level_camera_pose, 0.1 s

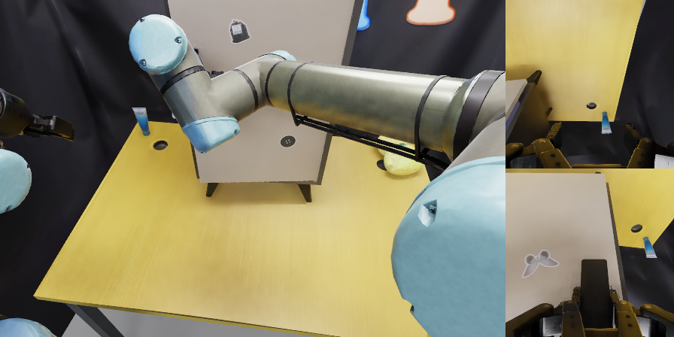R -129 409 650, -1 67 74, -100 0 -2, 32. L -417 444 521, 6 82 57, -99 0 11, 70. Camera 908, 0 73 69, 100 0 0
R468602412499567574400500498032 L396611380506582557401500511070

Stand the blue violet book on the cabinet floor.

R468603413500567574400500500000
